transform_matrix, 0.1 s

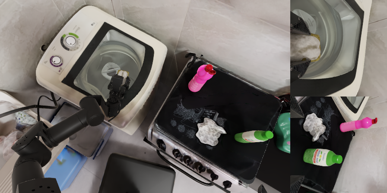R 268 -445 246, 77 29 -57, 36 -93 1, 108. L 568 250 0, 82 15 -55, 9 -99 -13, 55. Camera 246 20 899, 27 8 -96, 28 -96 0
right matrix: 0.528 0.363 0.767 0.268 0.216 -0.932 0.292 -0.445 0.821 0.011 -0.571 0.246; gripper: 0.108
left matrix: 0.562 0.092 0.822 0.568 -0.052 -0.988 0.147 0.250 0.825 -0.125 -0.550 0.000; gripper: 0.055

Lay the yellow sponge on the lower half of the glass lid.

left matrix: 0.563 0.095 0.821 0.568 -0.051 -0.987 0.149 0.251 0.825 -0.126 -0.551 -0.002; gripper: 0.040
